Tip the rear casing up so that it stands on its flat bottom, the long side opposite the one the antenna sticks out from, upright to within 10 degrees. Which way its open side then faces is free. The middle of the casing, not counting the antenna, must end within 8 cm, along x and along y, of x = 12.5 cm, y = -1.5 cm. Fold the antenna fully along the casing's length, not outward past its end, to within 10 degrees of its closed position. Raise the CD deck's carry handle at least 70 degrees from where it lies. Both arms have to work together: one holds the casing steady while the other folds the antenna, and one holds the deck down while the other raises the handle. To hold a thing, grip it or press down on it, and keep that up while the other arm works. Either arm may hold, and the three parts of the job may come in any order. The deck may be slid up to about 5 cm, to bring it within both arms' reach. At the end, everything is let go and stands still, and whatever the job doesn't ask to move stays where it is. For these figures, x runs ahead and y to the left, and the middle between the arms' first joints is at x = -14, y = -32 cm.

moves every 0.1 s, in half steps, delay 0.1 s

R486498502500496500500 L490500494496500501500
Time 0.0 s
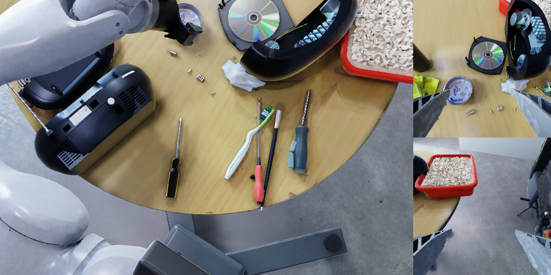C578 R614729277526561575595497470082e590652160 L488728356544583535565497424083e393670293

R472498503500490500500 L481502491492502500500
R437494504502480501489 L458502480486502502500
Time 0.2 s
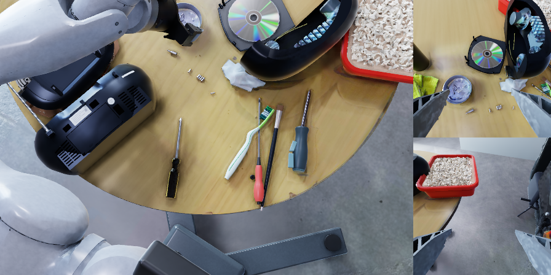C578 R612729277524561576596497472082e590652160 L488728355545583533565495424083e393668293

R414494504502472501489 L439504473480502503500
R394494505503466503483 L425506468477504506500
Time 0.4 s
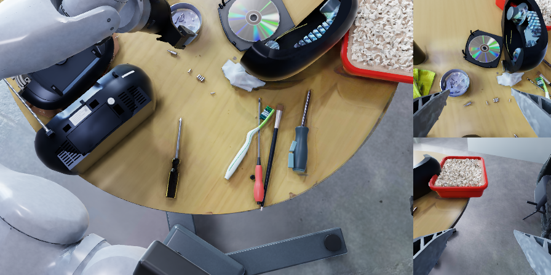C578 R605728278518560578598497480076e590651160 L484729352545585527564490424083e390664292

R386492507503462503489 L419508466475504507500
R382492506503462503484 L414508465473504507500
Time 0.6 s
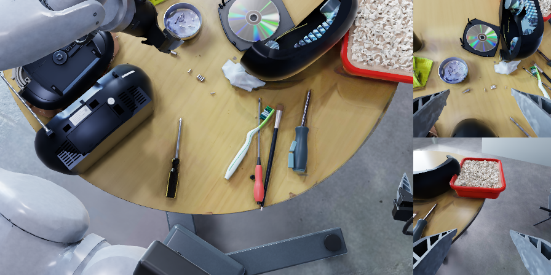C578 R594727279507559581600498492066e590650159 L477729348545588518562484423083e388656290

R384492506503462503489 L412508463473504507500
R380492507503462503483 L414512465473502507500
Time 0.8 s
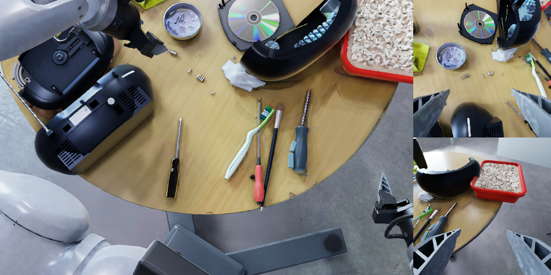C578 R586726280499558581600499503059e590650159 L471729345544589510561478424083e387651289

R380492509505462503488 L419514466475502507500
R378490509505460505484 L425518466474502505500
